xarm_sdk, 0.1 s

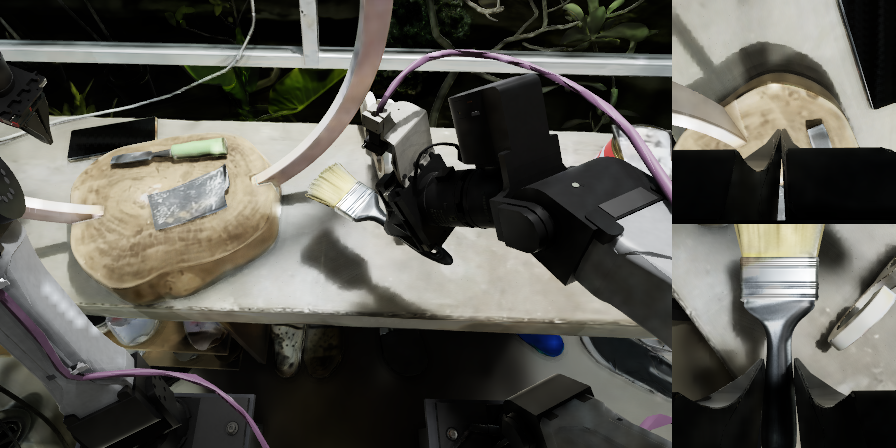R 240 -65 150, 42 58 -70, 80 -60 -1, 21. L 370 449 161, 6 35 -93, 98 -18 -1, 0. Camera -9 0 586, 49 2 -87, 2 -100 -1
right.set_servo_cartesian([240.4, -65.0, 150.3, -178.9, -45.9, 52.4])
right.set_gripper_position(205)
left.set_servo_cartesian([370.2, 448.6, 160.8, -179.5, -20.9, 79.5])
left.set_gripper_position(0)

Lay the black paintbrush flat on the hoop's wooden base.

right.set_servo_cartesian([244.0, -29.0, 161.6, -179.4, -47.4, 56.7])
right.set_gripper_position(0)
left.set_servo_cartesian([370.3, 448.5, 160.9, -179.5, -21.0, 79.5])
